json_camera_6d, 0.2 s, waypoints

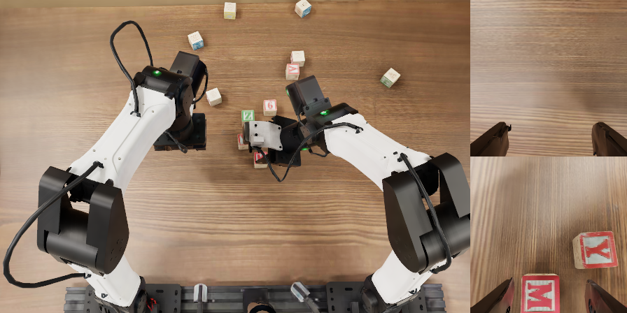R 57 -11 880, -59 24 77, -3 -96 27, 46. L -109 -25 843, 0 32 95, 100 -3 0, 52. Camera 895, -1 -32 -95
{"right": {"position": [0.057, -0.011, 0.880], "rotation": [-0.808, -0.134, -0.574, -0.031, -0.963, 0.269], "gripper": 0.046}, "left": {"position": [-0.109, -0.025, 0.843], "rotation": [-0.027, -0.946, 0.322, 1.000, -0.027, 0.004], "gripper": 0.052}}

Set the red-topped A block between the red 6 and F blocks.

{"right": {"position": [0.077, -0.065, 0.877], "rotation": [-0.819, -0.364, -0.443, 0.277, -0.928, 0.250], "gripper": 0.047}, "left": {"position": [-0.109, -0.025, 0.843], "rotation": [-0.029, -0.948, 0.318, 1.000, -0.031, 0.000], "gripper": 0.053}}
